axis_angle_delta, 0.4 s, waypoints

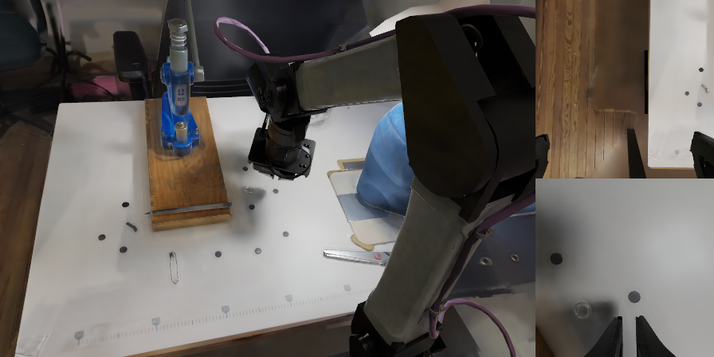R 351 -198 58, 26 -13 -96, -44 -90 0, 8. L 269 277 308, 45 2 -89, 1 -100 -1, 90. Camera -78 7 563, 62 -27 -74, -25 -96 14

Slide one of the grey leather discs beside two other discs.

right position: 0.4 -0.6 -1.8; rotation: -0.14 0.00 -0.99 2.9; gripper: 0.8
